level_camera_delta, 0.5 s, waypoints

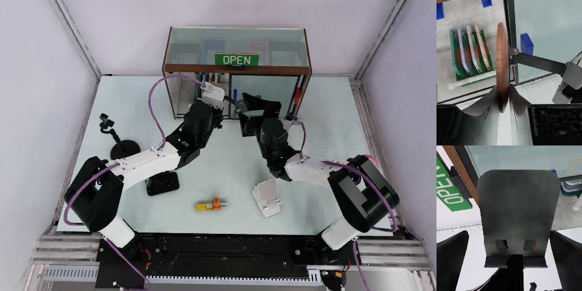R 71 728 578, -18 8 98, -11 99 -10, 86. L -17 726 579, 31 16 94, 94 8 -33, 10. Camera 955, -2 86 51, 100 2 0

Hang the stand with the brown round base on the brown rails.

R510505445497497497499 L467482501519495531490
